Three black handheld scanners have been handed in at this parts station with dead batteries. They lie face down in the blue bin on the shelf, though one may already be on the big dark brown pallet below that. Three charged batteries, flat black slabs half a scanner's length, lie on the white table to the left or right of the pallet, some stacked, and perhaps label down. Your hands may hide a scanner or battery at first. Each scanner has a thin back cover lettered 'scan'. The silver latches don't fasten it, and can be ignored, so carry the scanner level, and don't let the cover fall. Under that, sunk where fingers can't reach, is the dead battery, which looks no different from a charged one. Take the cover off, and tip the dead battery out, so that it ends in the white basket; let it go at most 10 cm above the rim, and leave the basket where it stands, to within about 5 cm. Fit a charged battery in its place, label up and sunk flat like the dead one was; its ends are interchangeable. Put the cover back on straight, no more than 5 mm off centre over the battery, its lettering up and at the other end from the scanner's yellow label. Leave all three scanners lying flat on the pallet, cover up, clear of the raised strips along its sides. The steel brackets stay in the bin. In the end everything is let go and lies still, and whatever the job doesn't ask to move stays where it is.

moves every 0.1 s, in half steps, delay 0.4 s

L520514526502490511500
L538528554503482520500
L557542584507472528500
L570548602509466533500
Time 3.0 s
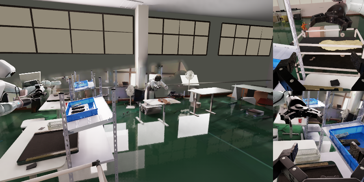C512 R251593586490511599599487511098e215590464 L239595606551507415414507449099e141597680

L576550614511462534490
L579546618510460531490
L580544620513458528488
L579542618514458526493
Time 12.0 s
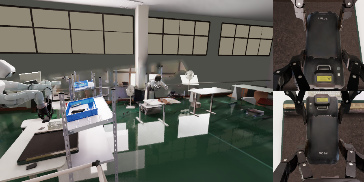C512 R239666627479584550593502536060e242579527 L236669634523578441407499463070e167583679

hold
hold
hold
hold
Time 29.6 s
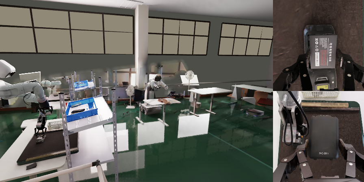C512 R256644612480582554593499536059e245559517 L220720614502593464406489468052e173608661

L504502508505498493490
L500502506505498493490
L497504508505498491490
L498504506505498491490
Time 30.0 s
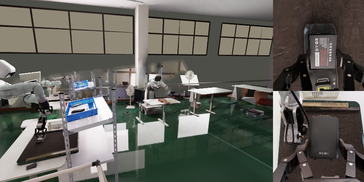C512 R256644612480582554593499536059e245559517 L220722614502593464406490468052e173608661

L496504505505500493490
L496502505
L496502505
L499500504500500500514
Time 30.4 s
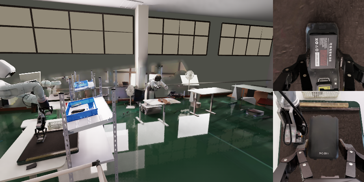C512 R256644612480582554593499536059e245559517 L221722615508594467406496465052e169609663

L499500504500500500514
L499500502500500500512
hold
hold
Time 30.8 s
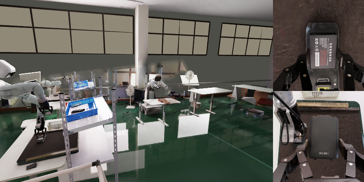C512 R256644612480582554593499536059e245559517 L221723615510594469406499466052e166610664

hold
hold
L500498500
hold
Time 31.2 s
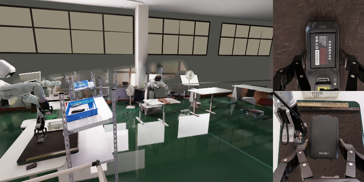C512 R256644612480582554593499536059e245559517 L221723615510594469406499466064e166610664

L500492500
L500484500
L502480501
L504478501
L504484501
L504492501
L502496501
hold
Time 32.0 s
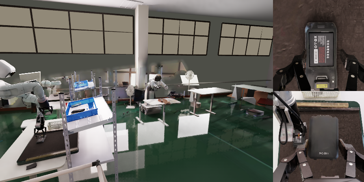C512 R256644612480582554593499536059e245559517 L220720615510594469406498466065e166609665

hold
hold
hold
hold
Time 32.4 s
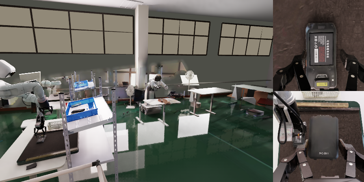C512 R256644612480582554593499536059e245559516 L220719615510594469406498466065e166608666

hold
R497530484497504503490 L515474516494494498500
R492560469494506506490 L529450532489486496500
R489594449491510507490 L545426559488478491500
R486606444491512507490 L548412568486474491500
R483620436492512505490 L555398573487472489500
R477622439492512505490 L559394572488472487500
R468626442492512504490 L561390567490472488515
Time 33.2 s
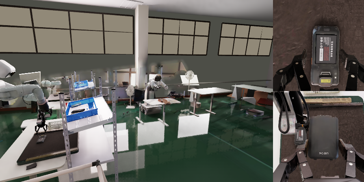C512 R255651608480583553594503533059e245563514 L224711618514592463408498460065e164605669

R463624450495510502490 L564390559491472490515
R447622470 L568386552491474488515
R439620487 L570384547491474488508
R425606526503492497490 L571384545493474489500
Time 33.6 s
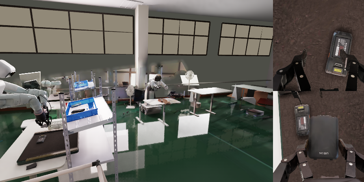C512 R251675596481585549597508524059e242575505 L236691629529586458417500444067e158597677

R419594554506484494490 L575384540493474489500
R415568582508480495490 L579382535493474489500
R421558584506478494490 L581384534493474489500
R437542581507480492490 L594392534494470487500
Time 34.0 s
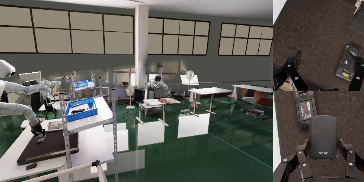C512 R240700591482586548597509521059e237588500 L249668639542581459430500428083e157589681

R443534569505484493490 L602400530494468487500
R470518536501490496490 L614426526495466485500
R489504513e490514509 L625446526493464483500
Re492510497 L620488520497468484500
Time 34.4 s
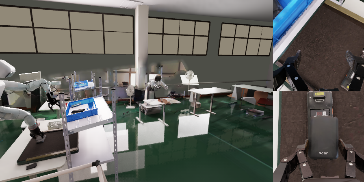C512 R225714606479584550594503535059e233599510 L264646646555576465447500415084e161581682

L616516514499470485500
L587546501504480489500
L562562493508490490500
L530546487504496495500
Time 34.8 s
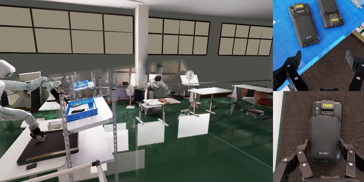C512 R220717613478584550591500540059e231603517 L288632655571568480472500404084e168580680

L506524483
L500508494
hold
L501504498
